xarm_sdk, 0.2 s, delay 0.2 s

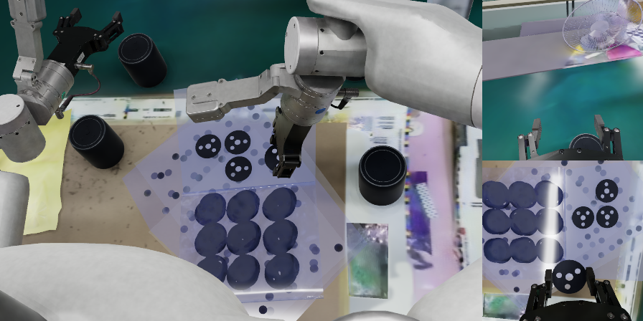R 339 -90 128, -5 34 -94, 99 16 0, 44. L 560 229 170, 95 -13 -28, -14 -99 -1, 71. Camera 12 -212 856, 39 22 -90, 10 -98 -19
right.set_servo_cartesian([338.7, -89.8, 128.1, 179.8, -19.8, 99.4])
right.set_gripper_position(532)
left.set_servo_cartesian([560.2, 229.1, 169.7, -178.9, -73.9, -8.9])
left.set_gripper_position(850)

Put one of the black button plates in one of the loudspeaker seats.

right.set_servo_cartesian([320.0, -187.6, 138.4, 179.7, -19.9, 65.1])
right.set_gripper_position(465)
